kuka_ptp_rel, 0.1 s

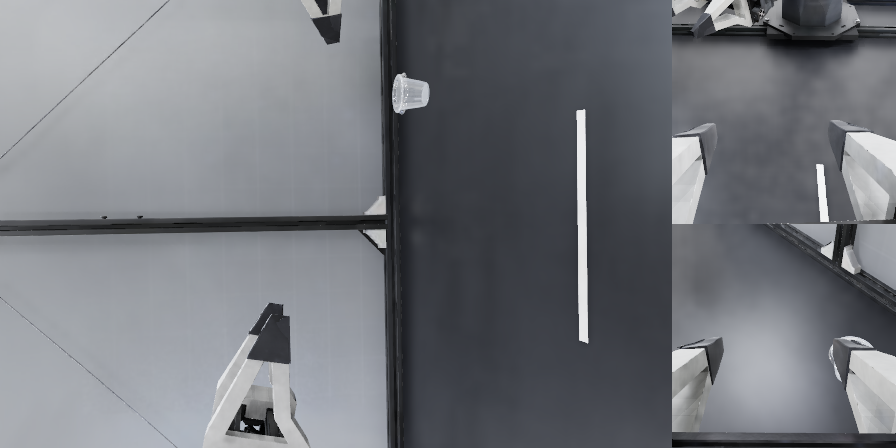R joints -36 -14 77 0 -49 0, 180 -199 134, 55 80 -23, 82 -57 1, 61. L joints 13 -13 59 17 -35 -11, 56 64 196, 6 -98 -21, -100 -6 0, 61. Camera -300 -8 209, 99 1 -16, -16 2 -99

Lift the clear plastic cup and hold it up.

R: PTP_REL {A1 -1.20, A2 3.51, A3 -1.01, A4 0.22, A5 -1.51, A6 -0.10}
L: PTP_REL {A1 0.22, A2 1.64, A3 -1.24, A4 1.07, A5 0.39, A6 -0.74}
